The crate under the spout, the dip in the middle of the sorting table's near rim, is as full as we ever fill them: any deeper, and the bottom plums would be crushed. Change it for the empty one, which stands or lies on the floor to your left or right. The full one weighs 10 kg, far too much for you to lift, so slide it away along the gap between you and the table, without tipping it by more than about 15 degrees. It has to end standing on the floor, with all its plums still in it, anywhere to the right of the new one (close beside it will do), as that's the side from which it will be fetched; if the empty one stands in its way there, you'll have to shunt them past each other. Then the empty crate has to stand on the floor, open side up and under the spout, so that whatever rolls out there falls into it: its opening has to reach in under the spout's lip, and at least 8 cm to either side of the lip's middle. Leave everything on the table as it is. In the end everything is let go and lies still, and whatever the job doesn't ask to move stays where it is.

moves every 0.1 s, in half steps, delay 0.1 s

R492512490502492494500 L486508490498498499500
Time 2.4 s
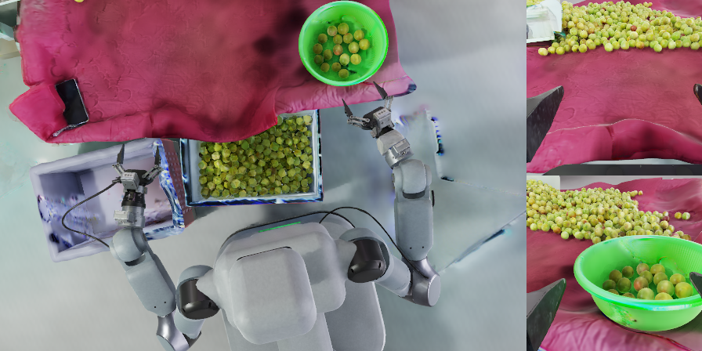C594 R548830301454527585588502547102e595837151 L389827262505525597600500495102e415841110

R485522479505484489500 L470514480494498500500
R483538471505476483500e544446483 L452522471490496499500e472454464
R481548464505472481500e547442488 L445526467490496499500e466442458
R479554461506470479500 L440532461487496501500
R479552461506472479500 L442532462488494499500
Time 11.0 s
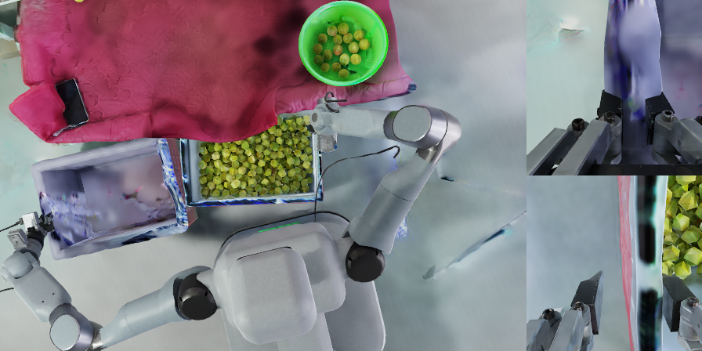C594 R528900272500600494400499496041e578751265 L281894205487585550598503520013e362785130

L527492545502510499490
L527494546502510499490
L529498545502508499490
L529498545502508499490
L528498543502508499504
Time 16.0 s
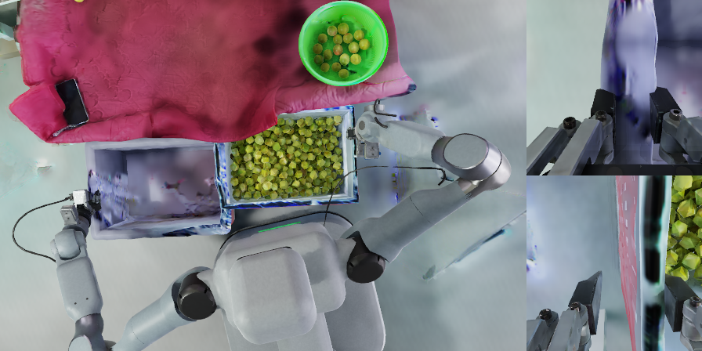C594 R559899268496600496400496495044e604748245 L324895223492585552600504508021e370788115

R551508489498500491500 L562498516502508492500e498486501
R551508489498500491500 L562498516502508492500e495484503
R549508486496502493500 L560498516502508492500
R549508486496502493500 L562498516503508490500
R551508487498500491500 L562498516503506490500
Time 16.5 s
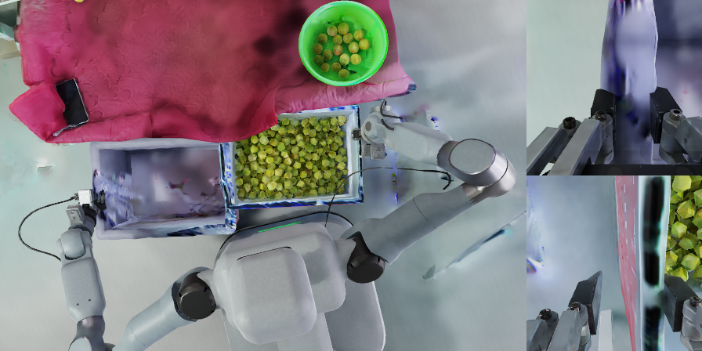C594 R563898267496600496400496496044e607748241 L329895223492585552600505508021e371786114

R553508487498500491500 L564498517503506490500
R551508487496502493500 L564498517503506490500
R551508487496502493500 L562498514503506490500e498486501
R553508489498500491500 L564498515503508490500e495484503
R553508487498500491500 L564498515502508492500
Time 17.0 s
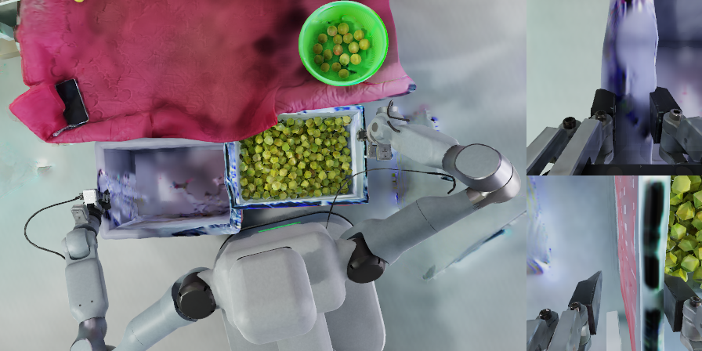C594 R568898267496600496400495495044e610748238 L333895224492585552600504508021e371786113

R553508487498502491500 L564496517502508492500
R551506489498502493500 L562496516503506490500
R551506489496500493500 L562496516503506490500
R551506489496500491500 L562498514503506490500
R553508489498500491500 L564498515502508492500e495484503
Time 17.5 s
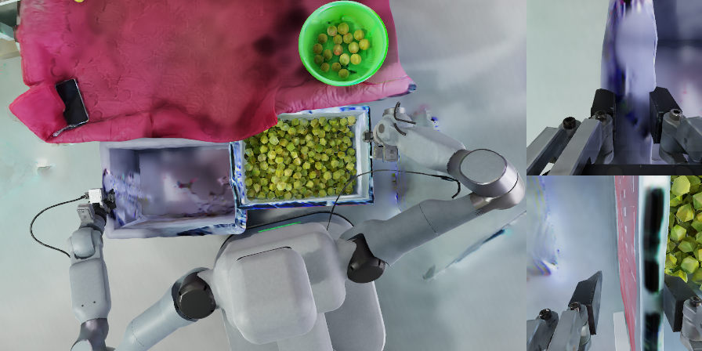C594 R572898266495600496400495496044e612747235 L337895224492585552600504508021e372785112

R554508490498500491500 L564498515503508490500e495482505
R554508490498502491500e493488504 L567498514503508490500
R554506490498502491500e488484505 L565496513503506490500
R553506489496500491500 L563496513503506490500
R550506491496500491500 L561498512503506490500
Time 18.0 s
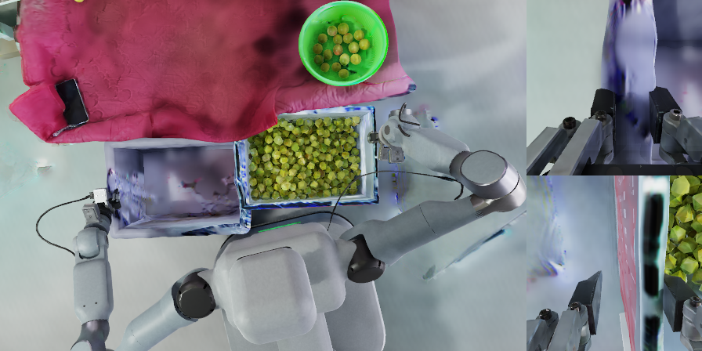C594 R577898265495600496400495496044e611745234 L342895224492585552600505508021e372783112

R537506491498500491500 L545498510503506490500e494486507
R529504493498500491500 L533498509503508490500e491484510
R522504494498500491500 L523500508500508492500
R520504493498500491500e486494515 L519500507502506494500
R518504494498500493500e486492515 L515498506502504494500
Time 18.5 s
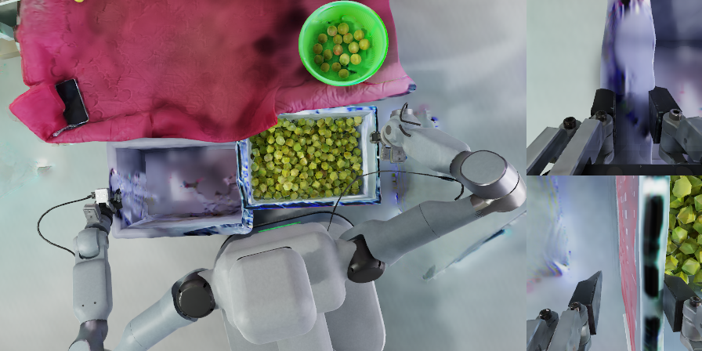C594 R578898265497600496400497496044e611745234 L343895224495585552600503506020e371781113

R514504493497500495500 L509498504502504494500
R512504495 L505498505
R510504494 L499498504
R509504496 L501498504
R509502496 L501498502
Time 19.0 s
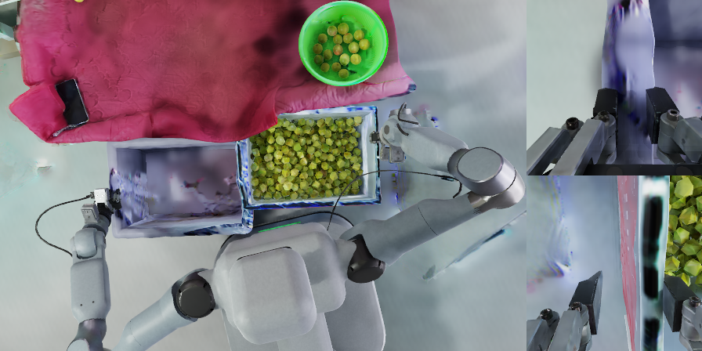C594 R578898265498600495400498496043e609744236 L343895225498585553600500505018e371781113

R509502496 L501498502
R511502497 L501498502
R511502497 L501498502
R511502497 L501498502
R509502496 L501498502
R509502496
R509502496
R509502496
R509502496
R509502496
R509502496
R511502499 L510500503
R510500501 L518500503500498500500
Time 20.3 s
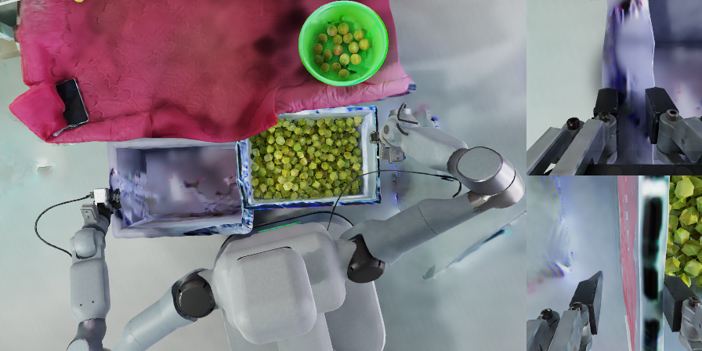C594 R578898264498600495400498496042e609744236 L343895225498585553600500504017e371781113

R516502500 L526500503
R521502499 L534498505
R527502499 L542500507
R532502498 L550500507502502494500
R535502499500500494500 L554500508502504494500
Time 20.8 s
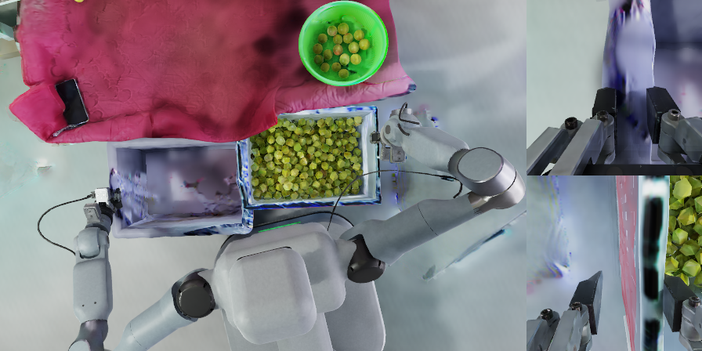C594 R578898264497600495400496496043e610744236 L343894225493585553600504507019e371781113

R537504500500500494500e492492506 L554502508500506492500e494488507
R539504500e492490506 L557502511500506492500e491488510
R544502499500500494500 L560502514500506492500
R548502500500500494500 L566500517501506490500
R549502501500500492500 L567500520501508490500
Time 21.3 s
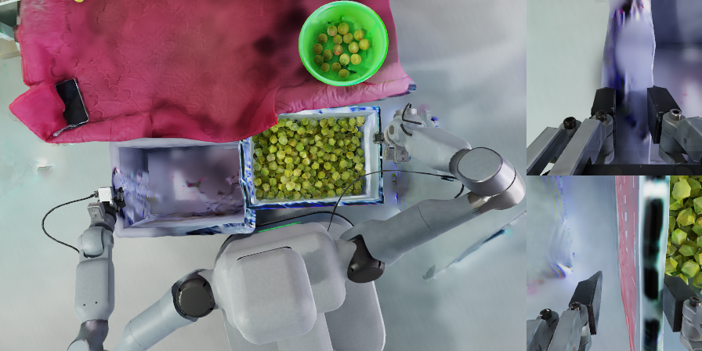C594 R581898264496600495400496495043e609743236 L346894226492585552600505508020e371780113

R547502502500500494500 L566500517500508492500
R545502502 L562500516500506492500
R545502502500500494500 L564500517500506492500
R547502502502500492500e490490506 L566500516503508490500
R547502502502500492500e490488508 L566500516503508490500
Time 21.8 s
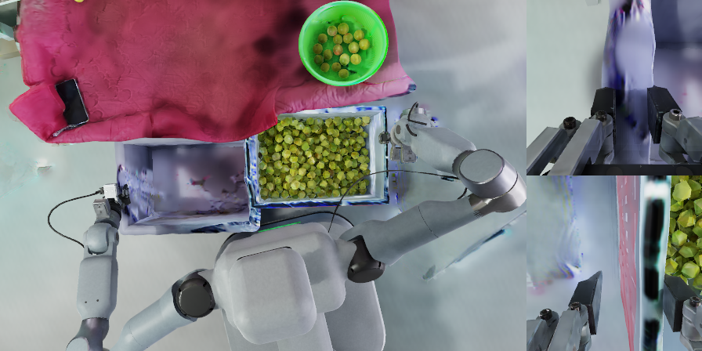C594 R586898264496600495400496495043e609742235 L351894228493585552600505506020e370780115

R548500500500500494500 L564500515501506490500
R548500500500500494500 L564500515500506492500
R547500502500500494500 L564500515500508492500
R545500502500500494500 L565500513500508492500
R547500502500500494500 L563500513500506492500
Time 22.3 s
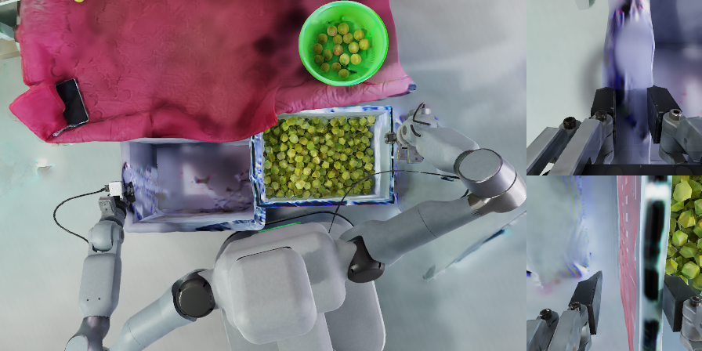C594 R591898264496600495400496495043e608740235 L355894231493585552600505505020e369780116

R547502502500500494500e492494506 L565500513501506490500e490492514
R547502502500500492500e490492508 L567500514501506490500e490492514
R549500501500500492500 L567500514500508492500
R549500501502500494500 L567498514500508492500
R549500503502500494500 L565500511501506490500
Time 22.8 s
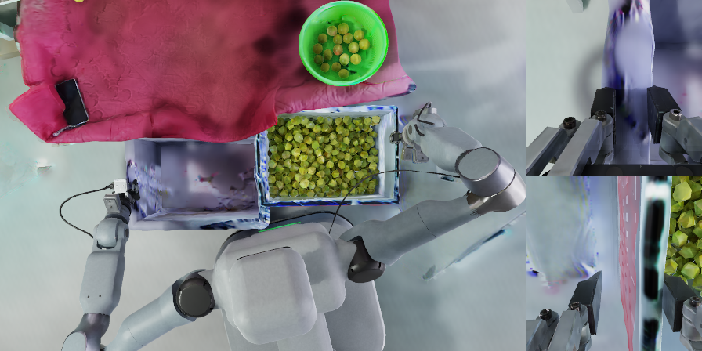C594 R595898264496600495400496495043e607739235 L359893233493585552600505505020e368779118

R547500502500500494500 L566500509501506490500
R545500502500500494500e492496508 L563500511500506492500
R548500500500500492500e489494510 L565500511500508492500
R549500501500500492500 L565498511501508490500
R548500500500500494500 L565498511501506490500
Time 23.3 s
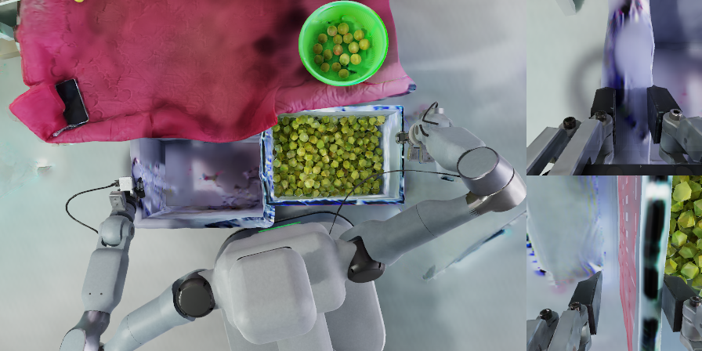C594 R600898264496600495400496496043e607738235 L364894234494585552600505504020e366779120

R548500500500500494500 L565498511500506492500
R548500500500500494500 L565498511500508492500
R500500500500500500500 L500500500500500500500
R500500500 L500500500
L495500497
